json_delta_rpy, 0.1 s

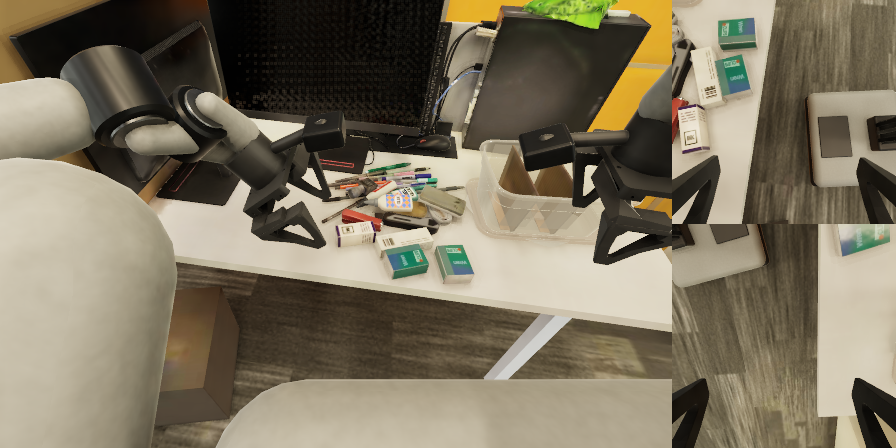R 321 -234 266, -1 -1 -100, 97 -24 -1, 89. L 376 80 228, -4 -64 -77, -100 6 0, 89. Base. Camera 61 60 538, 69 0 -72, 0 -100 0

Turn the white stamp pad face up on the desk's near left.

{"base": {"forward": 5.1, "left": -1.1, "turn_left": 0.2}}
